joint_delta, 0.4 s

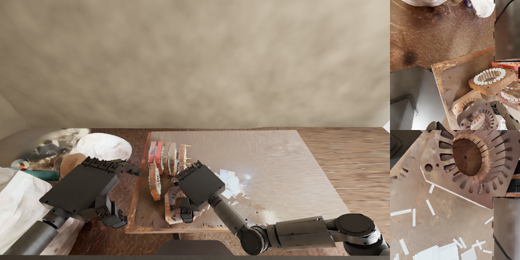R joints 136 -94 -29 59 -54 -54 -52, 324 22 74, -7 3 -100, -99 13 7, 98, tips -99 -1 163, -170 -135 144, -137 -148 150, -52 -80 41, -34 -101 42. L joints -110 -54 9 127 -112 81 -91, 251 231 228, -8 -12 -99, 91 41 -12, 132, tips -106 20 158, -179 163 137, -155 185 137, -47 84 40, -29 104 40. Torso joints 11. Base. Camera 33 -1 758, 72 0 -70, 0 -100 1

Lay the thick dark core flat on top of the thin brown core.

R508496488491490514511482t500500500i499499500m500500500r500500499l500500500 L500500500500500500500498t501499500i500500500r500500499l500500500
